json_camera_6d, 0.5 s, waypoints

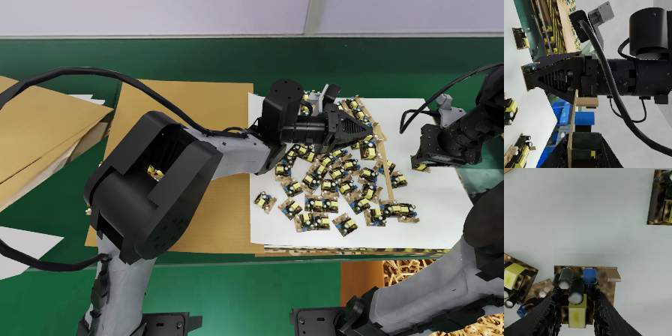R 386 -16 554, 1 37 93, 97 21 -9, 23. L 226 -70 493, 100 6 -1, 1 -35 -94, 16. Camera 523, 1 -49 -87
{"right": {"position": [0.386, -0.016, 0.554], "rotation": [0.227, -0.906, 0.356, 0.974, 0.209, -0.088], "gripper": 0.023}, "left": {"position": [0.226, -0.070, 0.493], "rotation": [0.056, -0.934, 0.352, 0.012, -0.352, -0.936], "gripper": 0.016}}

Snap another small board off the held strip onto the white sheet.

{"right": {"position": [0.394, -0.013, 0.556], "rotation": [0.217, -0.900, 0.377, 0.976, 0.196, -0.094], "gripper": 0.000}, "left": {"position": [0.225, -0.068, 0.493], "rotation": [0.052, -0.936, 0.349, 0.017, -0.348, -0.937], "gripper": 0.000}}
